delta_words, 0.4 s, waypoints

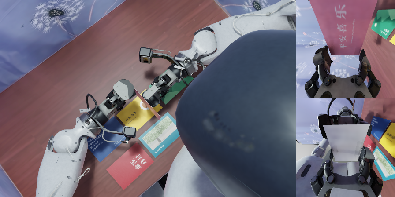R -7 893 158, -74 0 -67, 0 100 0, 84. L -51 893 194, 74 0 67, 0 100 -1, 88. Camera 1064, 0 98 18, 100 0 0

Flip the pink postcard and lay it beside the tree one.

R right 8 away 10 tipaway 0 open 18 L near 6 tipleft 1 close 11
